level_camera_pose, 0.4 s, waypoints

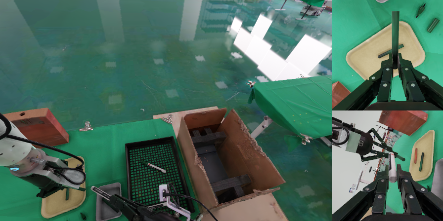R -126 572 96, -91 8 41, 23 92 31, 13. L -328 617 148, -7 100 2, -18 1 -98, 8. Camera 778, 6 75 65, 100 -7 0
R468643274409508541523592531013 L418654287493600502482501402008

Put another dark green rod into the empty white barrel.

R468643274409508541522592531000 L426644290491600504464500407000
